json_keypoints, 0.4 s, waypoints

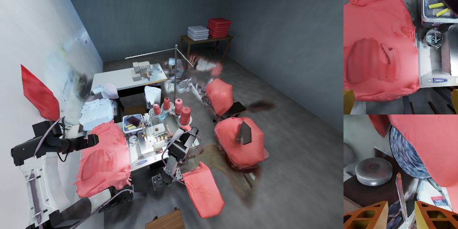R 262 -363 110, 53 24 -81, -82 -10 -57, 26. L 274 207 430, 45 -3 -89, -1 -100 3, 94. Camera -83 -173 976, 57 -20 -80, -32 -95 0
{"right": {"points": [198.2, -391.2, 207.4, 281.0, -360.4, 123.1, 243.8, -364.9, 97.2]}, "left": {"points": [220.4, 211.2, 537.6, 273.7, 150.4, 432.2, 274.9, 264.3, 428.7]}}

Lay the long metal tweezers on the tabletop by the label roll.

{"right": {"points": [221.0, -383.2, 174.7, 303.2, -352.5, 89.8, 266.4, -357.3, 64.4]}, "left": {"points": [220.3, 211.2, 537.8, 273.7, 150.3, 432.4, 274.9, 264.3, 428.9]}}
